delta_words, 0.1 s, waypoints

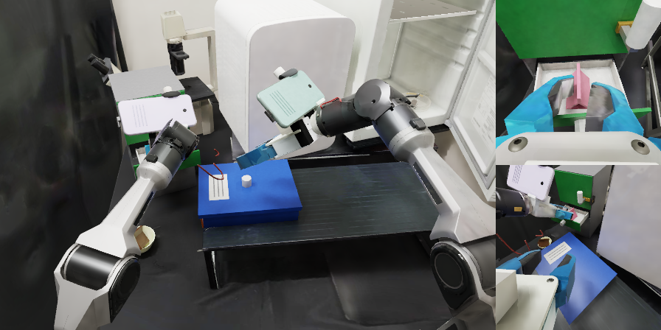R 7 444 610, -64 59 48, 61 1 79, 52. L -226 536 766, -27 54 79, 95 0 33, 24. Camera 744, 0 61 79, 100 1 0

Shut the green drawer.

R right 0 tipaway 0 open 1 L up 26 near 10 tipaway 0 open 1
